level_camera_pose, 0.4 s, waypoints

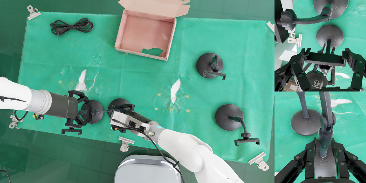R -260 877 -21, -75 61 27, 34 0 94, 29. L -329 775 -24, 19 97 -14, -1 15 99, 75. Camera 969, -18 98 7, 98 18 0
R435719245425561527534500594029 L418694244519597486499515599075

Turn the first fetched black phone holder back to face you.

R435720245425560528535500594010 L418694244519597486499515599056
